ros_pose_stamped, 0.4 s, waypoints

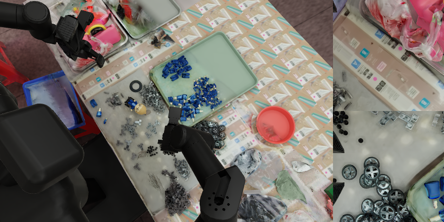R 333 -110 60, 0 0 -100, 70 -71 0, 42. L 253 367 157, 1 -1 -100, 61 -80 2, 108. Camera 245 -191 1117, 15 20 -97, 81 -59 0
right_pose: {position: {x: 0.3333, y: -0.1099, z: 0.0602}, orientation: {x: -0.925, y: -0.380, z: -0.001, w: 0.001}}
right_gripper: {position: 0.0416}
left_pose: {position: {x: 0.2532, y: 0.3667, z: 0.1575}, orientation: {x: 0.948, y: 0.320, z: 0.001, w: 0.008}}
left_gripper: {position: 0.1080}

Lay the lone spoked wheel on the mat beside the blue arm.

right_pose: {position: {x: 0.3320, y: -0.1148, z: 0.0076}, orientation: {x: -0.925, y: -0.381, z: 0.000, w: 0.001}}
right_gripper: {position: 0.0409}
left_pose: {position: {x: 0.2539, y: 0.3666, z: 0.1581}, orientation: {x: 0.948, y: 0.319, z: 0.002, w: 0.008}}
